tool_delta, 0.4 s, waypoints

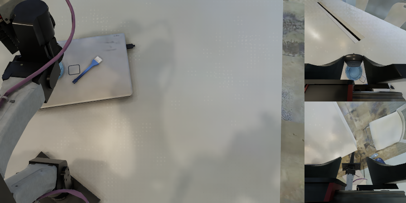R 328 493 -2, 29 87 39, 79 0 -61, 87. L -321 582 438, -65 19 74, 75 0 66, 63. Camera 811, 0 93 37, 100 0 0

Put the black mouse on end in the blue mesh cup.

R500500500 L485498482515499497459
